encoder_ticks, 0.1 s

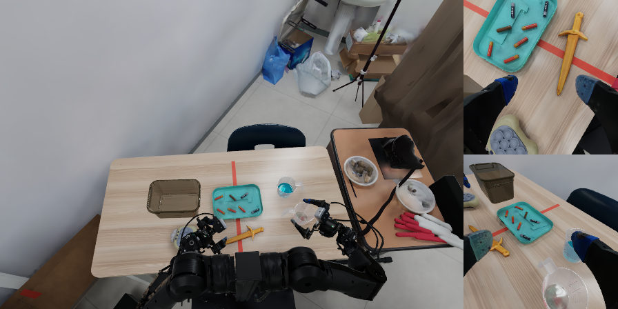R joints -28 69 -6 79 25 39 49, 253 -241 221, 63 75 -20, 77 -63 7, 93. L joints 21 -40 16 122 -16 -26 40, 209 80 144, 45 -51 -74, -84 -53 -15, 70. Camera -109 45 1244, 53 -2 -85, -4 -100 0
1727,2835,1978,2948,2329,2488,2610,93,2285,1595,2225,3438,1867,1753,2506,70

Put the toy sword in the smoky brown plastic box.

1724,2836,1981,2953,2328,2484,2612,93,2182,1644,2316,3394,1854,1723,2652,63
